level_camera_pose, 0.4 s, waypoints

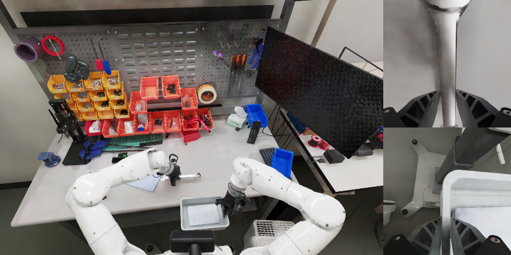R 169 1002 380, -21 91 -35, -97 -25 -7, 8. L -58 1002 600, 37 89 26, -5 -26 96, 17. Camera 1058, 0 71 70, 100 0 0
R542751345479591465403475493008 L485750400537589526495474596017

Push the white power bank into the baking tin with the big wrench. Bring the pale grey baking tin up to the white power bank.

R542746351470592476406476526000 L484752417527589537441484579000
